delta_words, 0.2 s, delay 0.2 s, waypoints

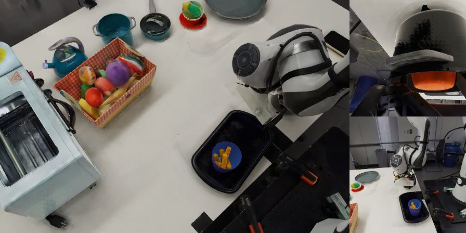R 361 690 442, 64 72 26, -43 6 90, 70. Camera 766, 0 89 45, 100 1 0

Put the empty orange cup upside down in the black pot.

R left 1 up 18 tipaway 0 close 1
